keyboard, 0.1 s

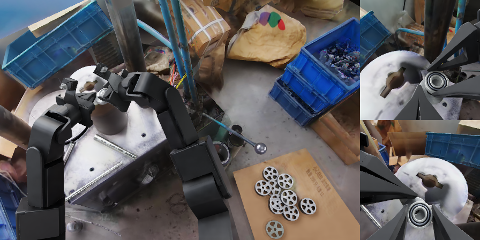R -220 637 377, -81 54 25, 29 0 96, 34. L -252 641 370, 36 44 82, 92 1 -40, 0. Base. Camera 920, 0 91 41, 100 0 0

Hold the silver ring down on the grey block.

R> a1 f1 x13
